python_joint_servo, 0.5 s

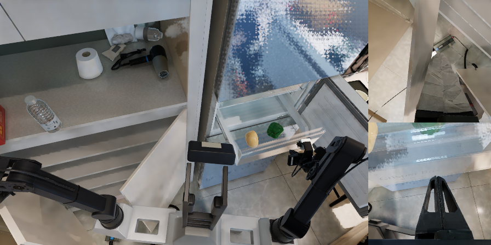R joints -31 132 -15 -74 33 -28, 341 -429 150, 79 16 -59, 19 -98 0, 0. L joints 97 117 -69 26 -17 35, 12 711 257, 25 34 -91, 85 -53 3, 0. Camera -172 42 1098, 56 4 -83, 8 -100 1
right.servo_j([-0.540, 2.297, -0.260, -1.296, 0.576, -0.483])
right.gripper.move(0.000)
left.servo_j([1.697, 2.044, -1.212, 0.451, -0.305, 0.608])
left.gripper.move(0.000)

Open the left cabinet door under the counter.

left.servo_j([1.746, 2.088, -1.284, 0.476, -0.291, 0.627])
